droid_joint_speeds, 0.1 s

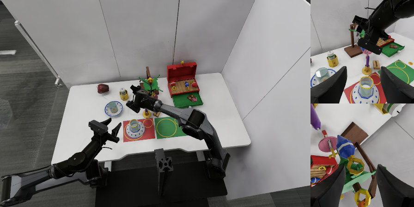R joints 57 122 -107 -45 58 -64, 402 58 210, 72 1 -69, 45 76 48, 47. L joints -75 22 -15 72 42 -75, 188 190 269, 83 -50 -25, -52 -86 0, 50. Camera -181 10 975, 55 -2 -84, -7 -100 -1

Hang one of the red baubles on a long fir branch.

[0.02, -0.45, 0.36, -0.08, -0.02, 0.03, 0.52, 0.00, 0.00, 0.00, 0.00, 0.00, 0.00, 0.49]
